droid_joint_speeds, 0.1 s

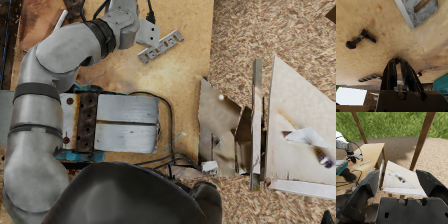R joints 16 -16 -72 -40 24 48 81, 167 -275 231, 88 40 -26, 40 -91 -4, 80. L joints -73 44 -91 40 -11 43 -60, 303 250 14, -10 23 -97, -94 -34 2, 11. Camera 108 10 761, 14 7 -99, 45 -89 0

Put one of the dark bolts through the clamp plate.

[0.00, 0.00, 0.00, 0.00, 0.00, 0.00, 0.00, 0.00, -0.21, 0.71, 0.11, -0.68, -0.16, -0.41, -0.26, 1.00]
